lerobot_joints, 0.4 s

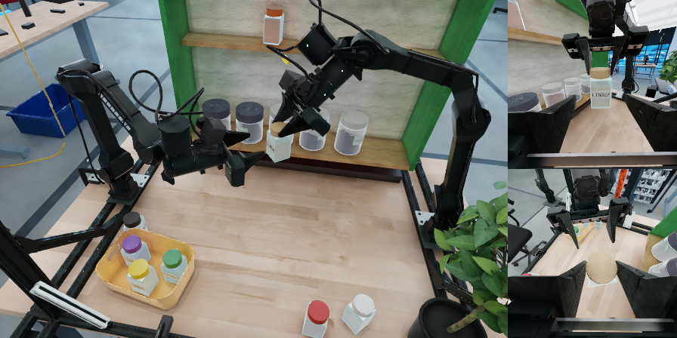R joints -9 104 113 -60 -23 -25, 5 -3 321, -29 64 -71, 91 41 -1, 43. L joints -25 85 46 35 -60 -4, -29 57 288, 57 -82 -4, -82 -57 0, 74. Camera -593 -34 717, 74 11 -66, 16 -99 1
{"right_j1.pos": -8.7, "right_j2.pos": 103.7, "right_j3.pos": 112.8, "right_j4.pos": -60.0, "right_j5.pos": -23.2, "right_j6.pos": -24.7, "right_grip.pos": 54, "left_j1.pos": -25.1, "left_j2.pos": 85.3, "left_j3.pos": 45.9, "left_j4.pos": 34.8, "left_j5.pos": -60.3, "left_j6.pos": -4.3, "left_grip.pos": 93}

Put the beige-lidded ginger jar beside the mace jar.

{"right_j1.pos": -9.9, "right_j2.pos": 104.2, "right_j3.pos": 114.9, "right_j4.pos": -60.9, "right_j5.pos": -24.8, "right_j6.pos": -26.0, "right_grip.pos": 33, "left_j1.pos": -25.1, "left_j2.pos": 85.3, "left_j3.pos": 45.9, "left_j4.pos": 34.8, "left_j5.pos": -60.3, "left_j6.pos": -4.2, "left_grip.pos": 93}
